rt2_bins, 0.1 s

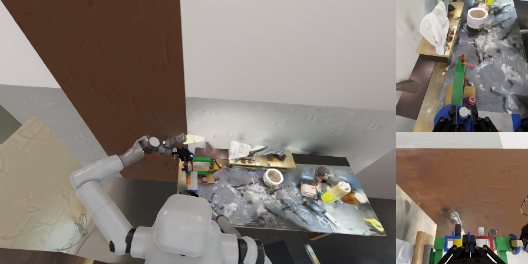R 324 23 123, 65 76 0, -1 1 100, 2. L 475 30 291, 15 -80 -58, -98 -19 0, 23. Camera -102 -39 1193, 65 4 -76, 8 -100 2

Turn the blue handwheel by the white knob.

0 128 128 128 128 128 128 255 128 130 129 128 128 128 163
